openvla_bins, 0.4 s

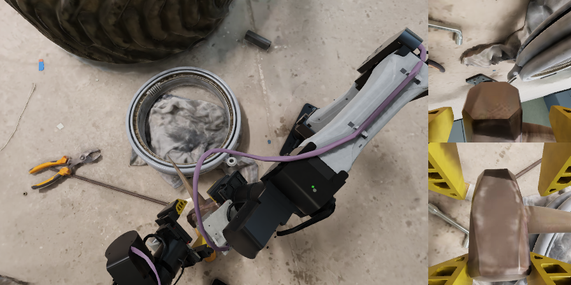R 16 135 518, -49 28 83, -62 -78 -11, 40. L -45 176 537, 39 -44 81, -64 -76 -11, 78. Camera 723, 0 -20 -98

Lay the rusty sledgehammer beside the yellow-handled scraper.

128 128 128 128 128 128 0 128 128 128 128 128 128 210
